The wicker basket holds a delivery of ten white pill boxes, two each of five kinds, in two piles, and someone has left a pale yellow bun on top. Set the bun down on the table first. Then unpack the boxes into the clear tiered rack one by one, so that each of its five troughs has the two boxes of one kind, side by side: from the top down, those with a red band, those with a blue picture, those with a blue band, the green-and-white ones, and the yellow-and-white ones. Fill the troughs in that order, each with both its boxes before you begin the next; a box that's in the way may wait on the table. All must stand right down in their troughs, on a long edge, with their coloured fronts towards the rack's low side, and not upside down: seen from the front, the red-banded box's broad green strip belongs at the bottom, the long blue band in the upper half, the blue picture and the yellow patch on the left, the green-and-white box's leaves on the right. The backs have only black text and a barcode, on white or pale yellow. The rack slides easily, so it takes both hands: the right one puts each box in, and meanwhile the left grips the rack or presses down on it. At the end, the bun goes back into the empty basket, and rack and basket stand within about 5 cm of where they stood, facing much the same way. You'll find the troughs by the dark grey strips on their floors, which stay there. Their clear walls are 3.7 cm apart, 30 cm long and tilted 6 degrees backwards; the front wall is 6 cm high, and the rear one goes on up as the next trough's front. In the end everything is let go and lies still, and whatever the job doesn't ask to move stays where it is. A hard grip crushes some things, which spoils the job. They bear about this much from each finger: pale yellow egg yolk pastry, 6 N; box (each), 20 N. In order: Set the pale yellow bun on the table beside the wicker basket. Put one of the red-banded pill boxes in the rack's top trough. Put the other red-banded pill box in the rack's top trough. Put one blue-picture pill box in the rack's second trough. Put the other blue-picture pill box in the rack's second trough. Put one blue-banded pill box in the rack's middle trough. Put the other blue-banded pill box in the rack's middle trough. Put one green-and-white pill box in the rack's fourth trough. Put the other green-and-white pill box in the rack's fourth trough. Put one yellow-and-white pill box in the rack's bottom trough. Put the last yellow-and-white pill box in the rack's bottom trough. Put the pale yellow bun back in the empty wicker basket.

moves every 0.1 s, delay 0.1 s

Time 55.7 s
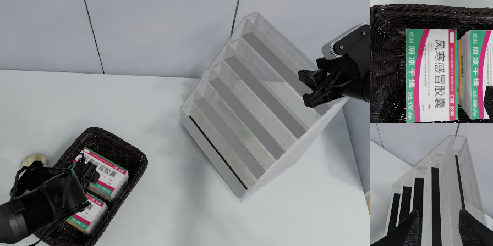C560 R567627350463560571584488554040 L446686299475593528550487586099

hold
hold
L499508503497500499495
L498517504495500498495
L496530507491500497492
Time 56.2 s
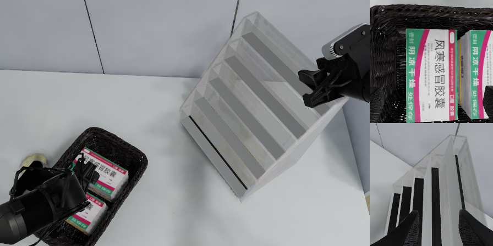C560 R567627350463560571584488554040 L446687300476593527549488586095

L495541507488500497494
L496536504489500497500
L496532503492500498500
L495529502495500498500
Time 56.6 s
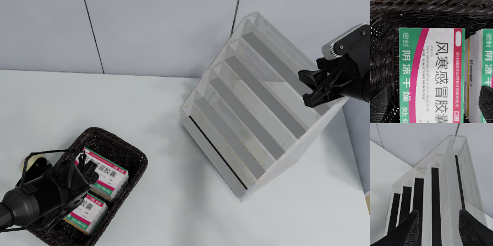C560 R567627350463560571584488554040 L444698302478596517549496587089

L496525501497500499500
L497520500
L498513500
L498509500
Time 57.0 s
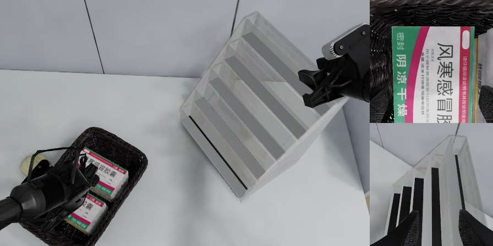C560 R567627350463560571584488554040 L444703302479596515549497587089

L498506500499500499495
L497505499499500500495
L497505499499499500492
L498505498499499500492
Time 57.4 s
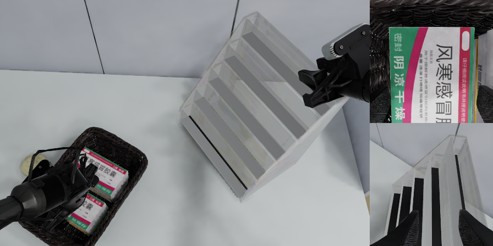C560 R567627350463560571584488554040 L443704302479597515549497587081

L499504499499500500492
L499503499499500500492
L500501499500500500493
L500501499
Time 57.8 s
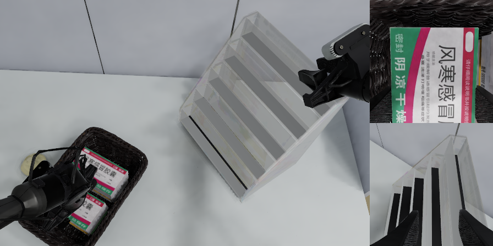C560 R567627350463560571584488554040 L443704302479597515549497587071

hold
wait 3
L500493500
L501486499
R496502496499500502500 L503472501500501499500
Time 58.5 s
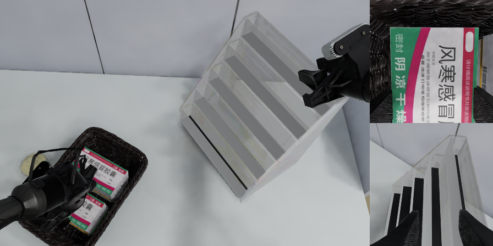C560 R567627350463560571584488554040 L443704302478597515549498587070

R491505492497501505500 L505459503
R490506491496502506500 L506461504501502498500
R482511487493503511500 L516466507503505495500
R477514483491504515500 L526471511505509493500
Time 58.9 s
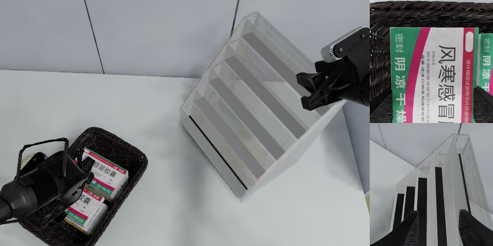C560 R564628346461561569585495552040 L445692304481597517551495586070

R476514483491504515500 L530475513506510492500
R475514482490504516500 L534477515506511491500
R474514481490504516500 L537477516507512490500
R475514482490504516500 L539478517507512489500
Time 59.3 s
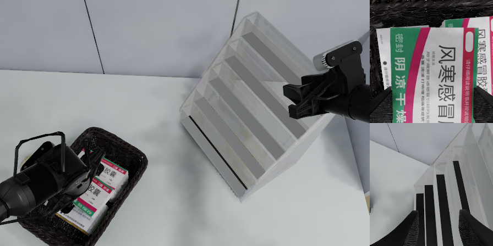C560 R556632340455561565587513547040 L454686309491597524559485579070

R474514481490504517500 L541478518508513489500
R473514481490504517500 L542478519508514489500
R474513481490504516500 L540479518508513489500
R474513481490504516500 L541479518508514489500
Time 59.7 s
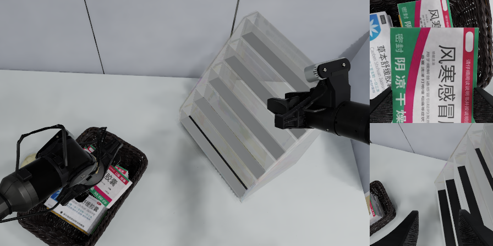C560 R548636334449560561586531541040 L466680314505595532567473569070

R474514481490505517500 L543478518508514488500
R475514482490504516500 L542478518508513489500
R475514481489505516500 L543477518508513489500
R475514480489505517500 L543476518509514488500
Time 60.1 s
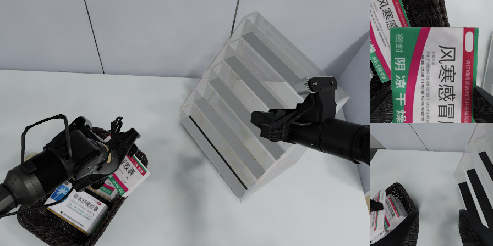C560 R541640327442557558581548533040 L477675320519591537572462558070

R476513481490504516500 L541476517509513489500
R475513481490504516500 L542475518509513488500
R475513480489504516500 L543475518509514488500
R476513481489505516500 L541475517509513489500
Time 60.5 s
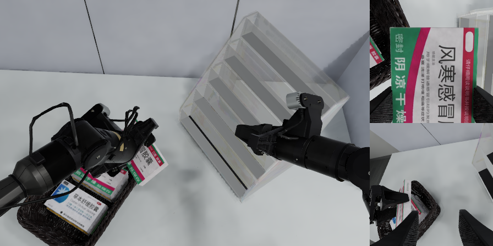C560 R533644321436553556573564524040 L489670326533585540574450544070

R478513485491504514500 L539475516508512489500
R480512490493504511500 L535477515508511490500
R483511493494503509500 L532478514507510490500
R486510495494503507500 L526480512506508492500
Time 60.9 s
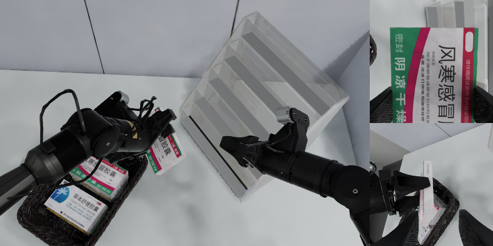C560 R527646318433550555567572517040 L498666329544580540574442534070

R489509495495502506500 L521481511506506493500
R493507496496501504500 L515485508505504494500
R494508499497501503500 L513486508504503495500
R494507500 L512486507504503495500
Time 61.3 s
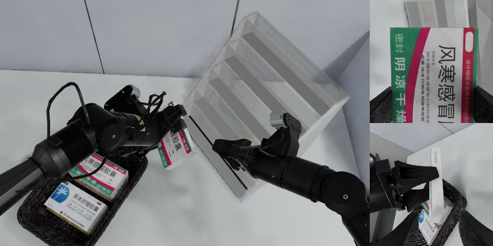C560 R525647317431548555564575514040 L503665331550578539574439528070

R493508501 L512485508504503495500
R493509502 L511485508504503495500
R493511503497500500500 L511485508504503495500
R493513503496500500500 L511485508505503495500
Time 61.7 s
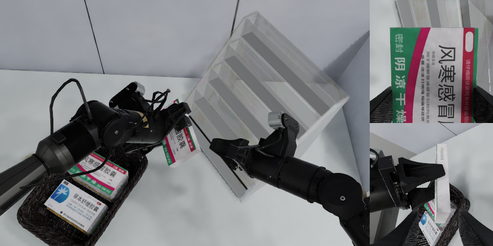C560 R523647317431547555563576514040 L506663332553576538573436525070

R495512502496500500500 L510486507504502495500
R496510501497500500500 L507488506504501496500
R497510501497500500500 L505489505503500497500
R497510500497500500500 L504489505503500497500
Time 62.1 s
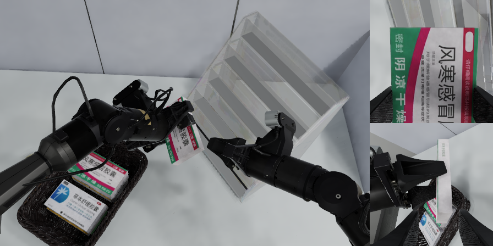C560 R522647318431547556563576514040 L507663332554575538573435523070

R497510500497500500500 L504489504503500497500
R498510500497499500500 L503489504503500497500
R498508500 L503491504502500498500
R499505500 L502493502
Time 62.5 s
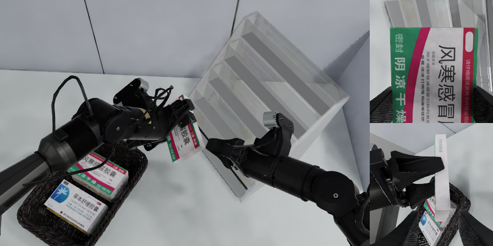C560 R522649318431548554563577513040 L508661334556573540571433522070

R500503499 L501496501
hold
hold
hold
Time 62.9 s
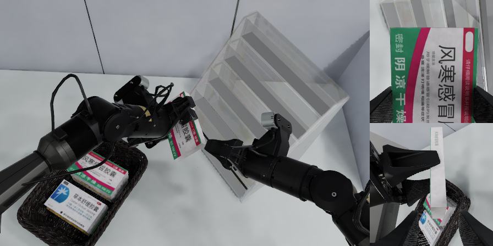C560 R522650318431548554563577513040 L508660334556572540571433521070

hold
R496504504
R491506509500500499500
R485510515
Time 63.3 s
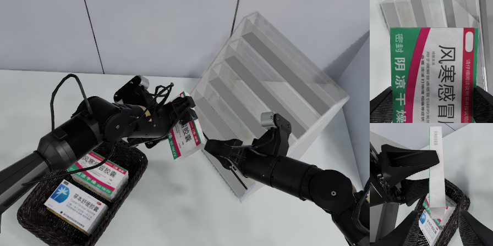C560 R521652319431549553563576512040 L508660334556572540571433521070

R481510520
R483505519503502500500
R486500516503502501500
R492495510503502501500
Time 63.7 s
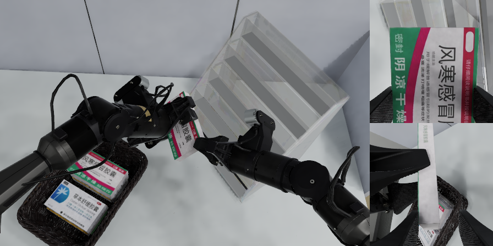C560 R516657323432551552565576511040 L508660334556572540571433521070

R495493507503501501500
R497491505503501501495
R498491504503501501495
R498491504503501501492
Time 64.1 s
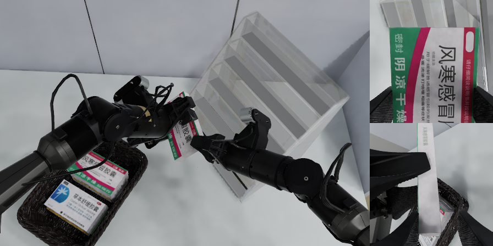C560 R515658324432551553564576511036 L508660334556573540571433522070

R499492504503501501492
R499493503503501501492
R500496502502500500492
R500497501501500500492
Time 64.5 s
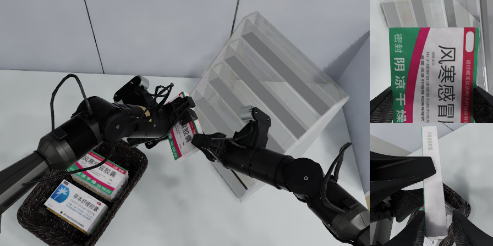C560 R515656325432549554564576512023 L508660334556573540571433522070

R500498500500500500492
R500500500500500500493
R500500500500500500495
hold
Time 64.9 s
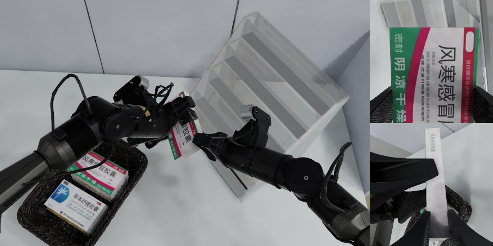C560 R515655325432549554564576512017 L508660334556572540571433522070

hold
hold
R500501500500500500507 L500500500500500500519
L500500500500500500519
L500500500500500500511
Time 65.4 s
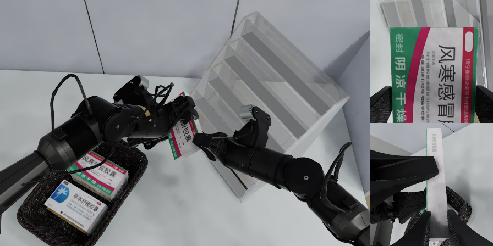C560 R515655325432549554564576512017 L508660334556573540571433522088

hold
hold
hold
hold
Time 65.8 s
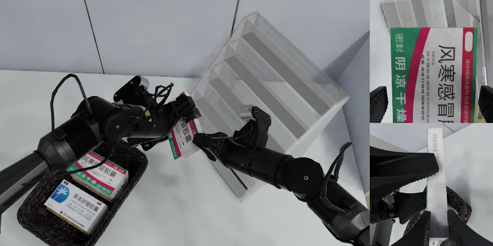C560 R515655325432549554564576513017 L508660334556573540571433522089

R504505501 L497497498
R509509502 L493493496501501500500
R518505509502499495500 L492497502504506503500
R526501515505497491500 L492502509508511506500
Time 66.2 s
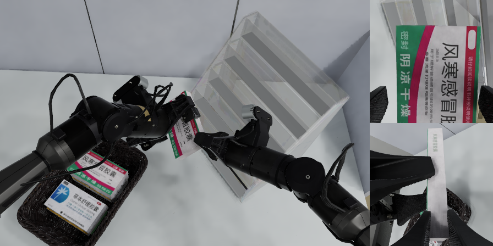C560 R517656327433548556564576513017 L507659334556572540572433520089

R528491519507495487500 L490511517510514508500
R527482521509493484500 L489517521510515509500
R522482518508494485500 L490516520509513507500
R524483518508494485500 L492516521509514507500
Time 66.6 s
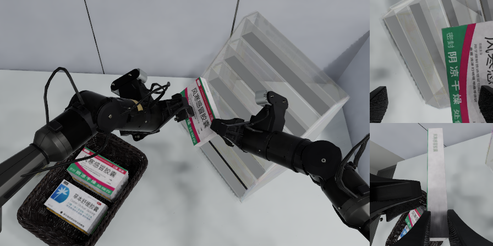C560 R526651334437551558573564524017 L503663339556574538579439503089

R526483519507495485500 L495515522510514507500
R523484517506495486500 L496514520509513507500
R524483518507495485500 L498514520510513507495
R526482520508495484500 L500515521510514507495
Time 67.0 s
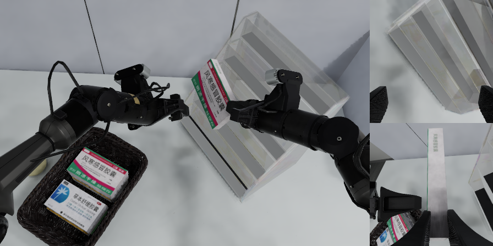C560 R534643342442555561581548533017 L501669346555575536583447483086

R524485517507495486500 L501513519509513506492
R526484518507495485500 L502514520510513507492
R527482520508495484500 L502515521510514507492
R525484518507496485500 L502514518509512507492
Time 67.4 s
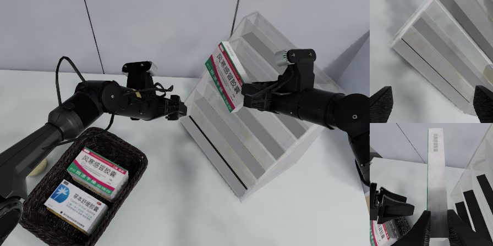C560 R542637350447557564585532542017 L502674352555576535583456466075

R526483518507496485500 L501515519509513507492
R527482519507495484500 L502515520510514507492
R525485517507496486500 L501513518509513507492
R527484518507496485500 L502515518509513507492
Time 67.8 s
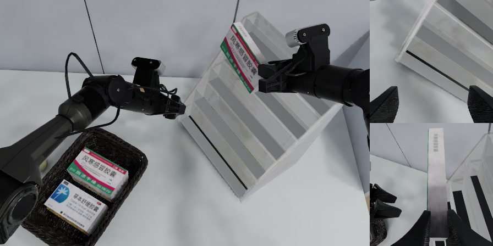C560 R549630357453557567586515548017 L503679359554577534580466450063

R528483520508496484500 L502516519509514508492
R526484518507496486500 L502514517508512507492
R523487515505497487500 L502517518509514508492
R521489513504497489500 L503519521511516509492
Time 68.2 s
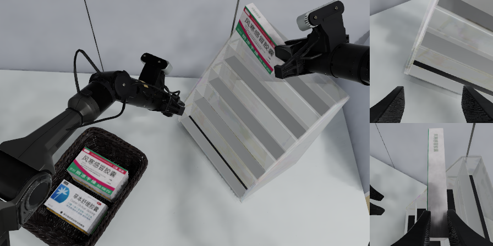C560 R556624363458557570585498553017 L504685365554577534574477436051

R515494507502499492500 L503522525513519511492
R510498502501500495500 L502523525512519511492
R506501499 L501516517509514509492
R504501499 L502514512506510507492
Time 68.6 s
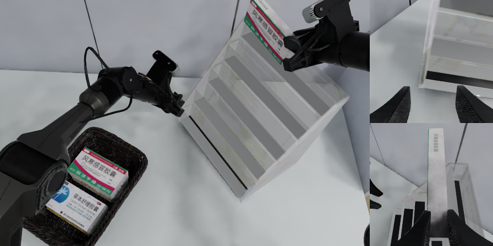C560 R558623365459557571584493554017 L505691372552579533563491422041

R504501498 L504513510505508505492
R504501498 L505513510504507504493
R503501499 L505513508503506504500
R502500499 L503509505502504503500
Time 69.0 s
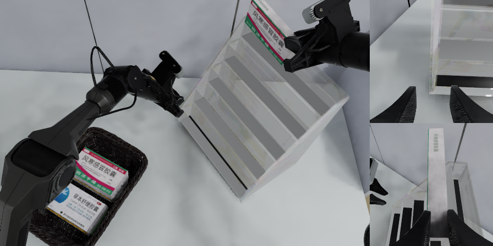C560 R559623365460558571584492554017 L506695376551579533557497418031

L503506503502502502500
L504505502
L506505502
L508506503
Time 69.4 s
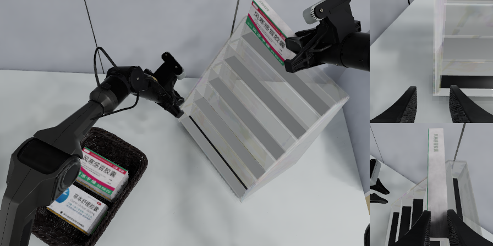C560 R559623365460559571584492554017 L507697377550580533556499417031

L509506502
L508504501
L506501500
L505499500
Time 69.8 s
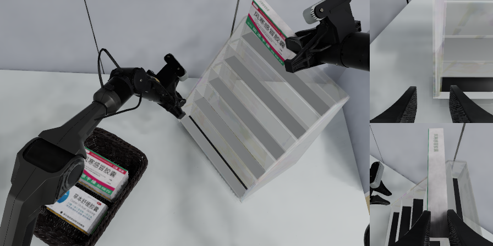C560 R559623365460559571584492554017 L508699377550580533556499417031

L504498500
L504498500
L504498500
L504498500
L502499500
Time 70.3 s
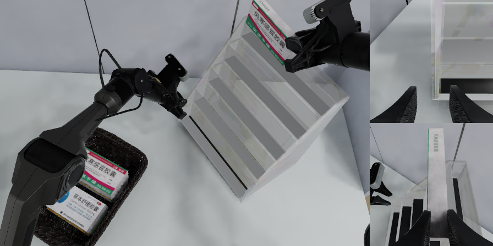C560 R559623365460559571584492554017 L509699377550580533556499417031

L501499501
hold
hold
hold
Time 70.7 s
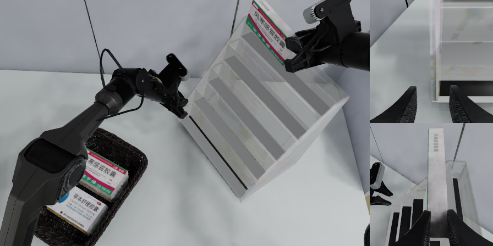C560 R559623365460559571584492554017 L509698377551579534556500417031

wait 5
R503501505 L502504500499501500500
R505502510 L504507500
R509504520 L508515501498501499500
R511506527499499500500 L511521501
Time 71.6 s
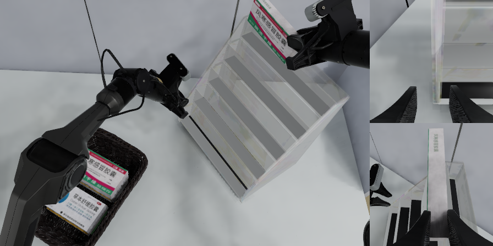C560 R562623369462559571585492553017 L510701378551580533556499417031

R512507531 L513521502
R511507532 L513519502
R508505526 L511511503
R506504520 L508506503
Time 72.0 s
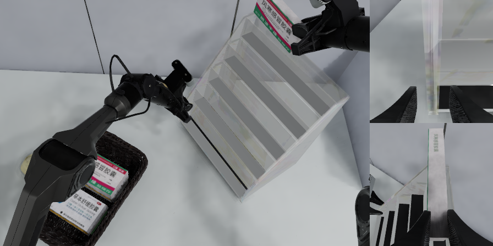C560 R566626379462559571585492553017 L513708379551580532555498416031

R502502510 L505502502500500499495
R499500504 L502500501500500499495
R498499501 L501500500500500499492
R497499500 L501500499500500499492
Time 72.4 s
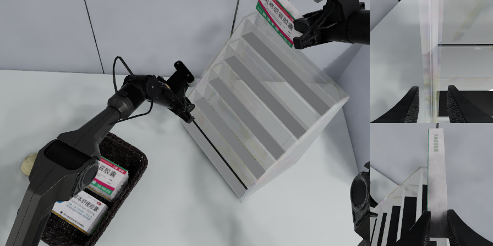C560 R567626381462559571584492553017 L514708379551580532555498417024

R497500500 L501499499500500500492
R498501500 L501500499500500500492
L501499499500500500492
L501500499500500500494
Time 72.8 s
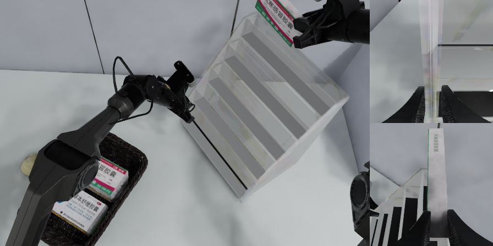C560 R566625381461559571584492553017 L514708379551580532555498417012

L500500499500500500495
R500502500 L500500499500500500495
L500499500500500500495
hold
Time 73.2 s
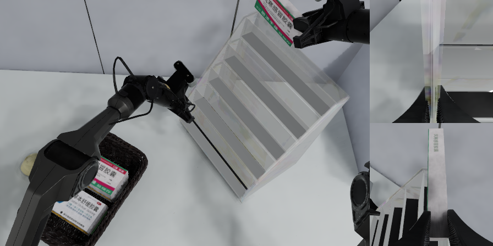C560 R566625381460559571584492554017 L514709379551579532556498417004

hold
hold
R500506501498499500500 L501499499500501500506
R500512501497499500500
R500521502495500499500
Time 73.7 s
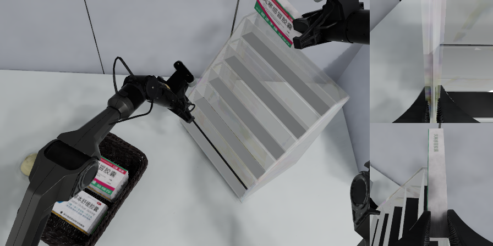C560 R566628381460561569584494554017 L514709379551579532556498417004

R500526502493500499500
R500526502493500499500
R500524503494501499500
R500523502494501498500
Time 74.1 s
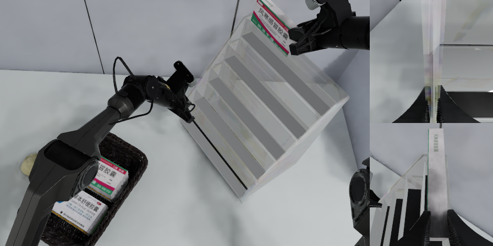C560 R566637381460566564584498555017 L514709379551579532556498417004

R501521502495501498500
R500517502496501498500
R499514502497501498500
R499507502
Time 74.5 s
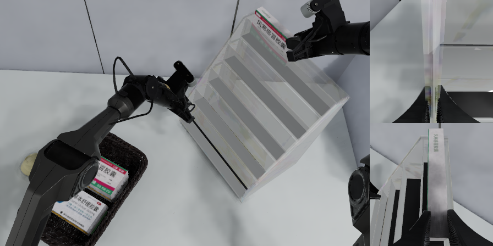C560 R567643381461569560584500555017 L514709379551579532556497417004

R498502502
R498500502500500499514
R498499502501500499509
R498499502
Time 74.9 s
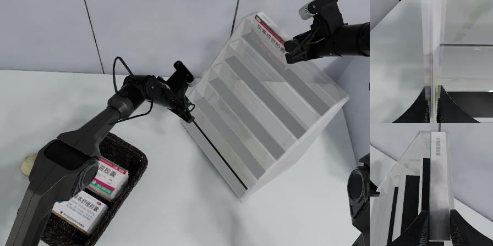C560 R567644381461570560584500555027 L514709379551579532556497417004

R498498502
R499497502
R500497502
R500497501
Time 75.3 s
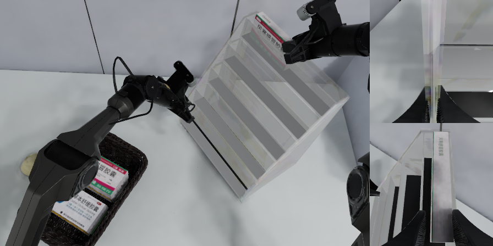C560 R567643381461570560583500555027 L514709379551579532556497417004

R500498501 L500499500500501500529
L500500500500501500529
L499500501499498499518
L497502503499496499500
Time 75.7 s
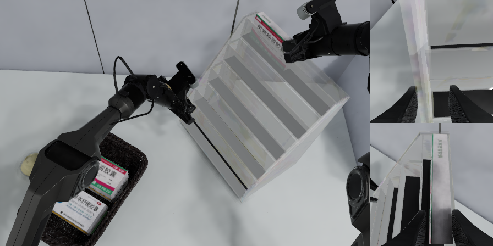C560 R567643382461570560584499555027 L515708378552580530551499414032

L496502504499495499500
L496502504499496499500
L496501503
R501494499501500501500 L497501502
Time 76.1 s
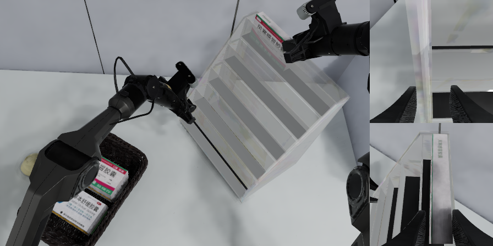C560 R567643382461570560584499555027 L515708378552579531554497416032

R501489498503500502500 L497501502
R500480496505500504500 L494496500
R499471493507500506500 L491491497
R492471485506500505500 L483483490
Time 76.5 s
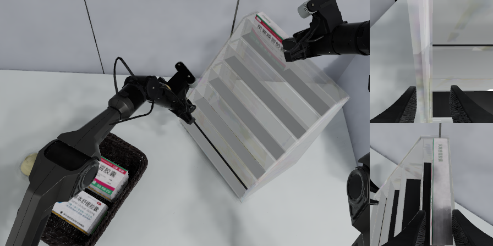C560 R566638381459566563584500554027 L513707377552580531555497417032

R486477477503500503500 L476478486
R488485467502500500500 L474478483500495499500
R491489460502500498500 L475481483499490499500
R496493468502500497500 L483488488499490499500
